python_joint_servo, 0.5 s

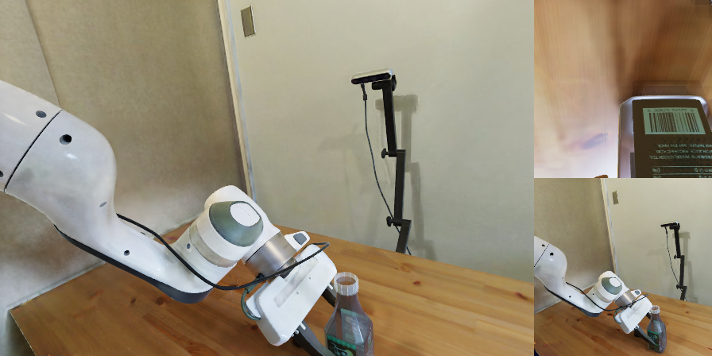R joints 15 12 -36 -122 -56 135 -24, 534 -318 58, 0 -71 -71, 100 1 0, 79. Camera 166 -479 472, 76 59 -27, 58 -81 -12
arm.servo_j([0.255, 0.204, -0.620, -2.136, -0.972, 2.361, -0.420])
arm.gripper.move(0.079)

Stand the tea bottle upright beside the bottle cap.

arm.servo_j([0.266, 0.133, -0.615, -2.118, -0.951, 2.288, -0.477])
arm.gripper.move(0.080)
